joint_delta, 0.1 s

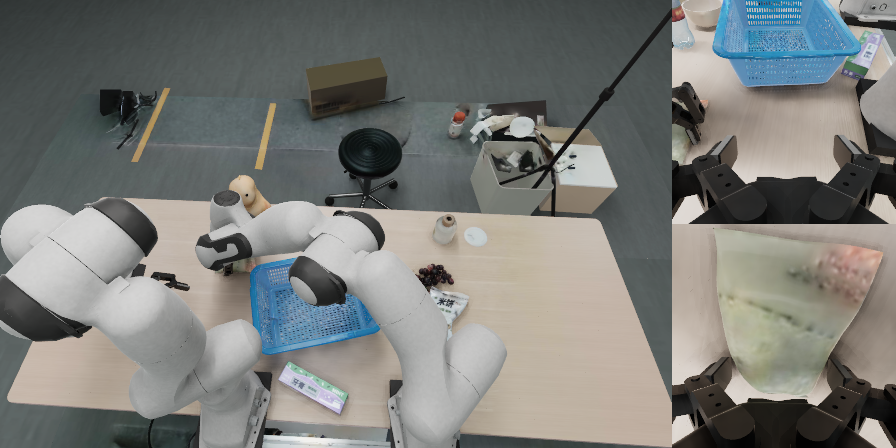R joints 48 54 8 -85 12 146 67, 402 372 10, -10 24 -96, -93 -37 1, 85. L joints 32 5 28 -149 -29 104 117, 208 411 136, 6 -79 -61, -99 -13 6, 85. Camera -158 -36 1143, 54 4 -84, 5 -100 -1

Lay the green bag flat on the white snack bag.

R500497500496500501499460
